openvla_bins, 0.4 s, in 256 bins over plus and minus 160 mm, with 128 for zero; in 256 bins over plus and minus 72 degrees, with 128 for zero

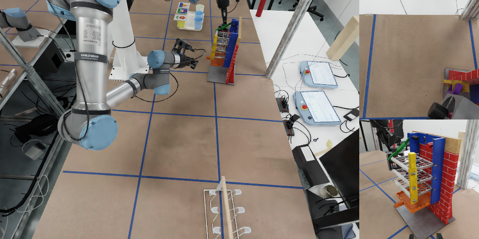R 79 -322 1079, 61 -21 77, 70 59 -40, 32. L 308 -658 1333, 25 57 78, -7 81 -58, 2. Camera 972, 1 -58 -82

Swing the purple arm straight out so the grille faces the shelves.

128 128 128 128 128 128 93 119 138 121 128 128 128 4
